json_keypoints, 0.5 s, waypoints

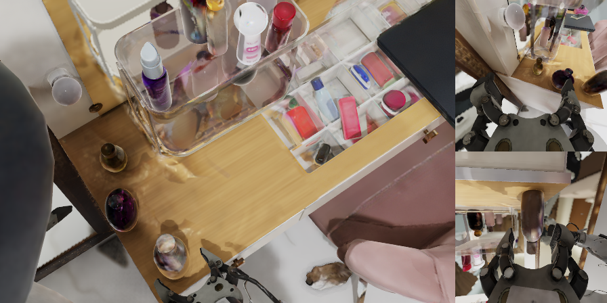R 242 -20 80, 31 77 -55, -93 38 0, 78. L 257 232 127, 96 -15 -24, -15 -99 3, 121. Camera 147 -145 953, 32 16 -93, 45 -89 0
{"right": {"points": [204.3, -112.8, 146.4, 287.3, -38.9, 79.8, 196.8, -1.9, 79.9]}, "left": {"points": [142.3, 250.1, 155.1, 247.3, 162.7, 129.1, 267.7, 301.7, 124.5]}}

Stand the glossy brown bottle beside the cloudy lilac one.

{"right": {"points": [216.9, -81.6, 124.1, 298.2, -6.9, 57.5, 210.7, 28.9, 57.9]}}
